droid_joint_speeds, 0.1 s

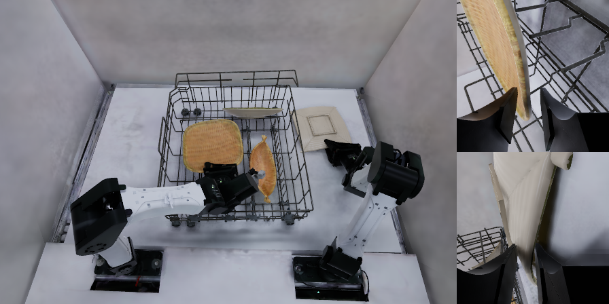R joints -25 127 43 61 -31 78, 455 -384 17, 93 14 -34, -33 -5 -94, 20. L joints -65 99 62 -26 -53 29, 277 63 134, 84 10 -53, -52 -12 -85, 28. Camera -89 -16 873, 50 3 -86, 3 -100 -1

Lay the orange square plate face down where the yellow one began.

[-0.03, -0.02, -0.01, -0.15, -0.04, 0.06, 0.64, 0.01, 0.00, -0.01, 0.03, 0.00, 0.01, 1.00]
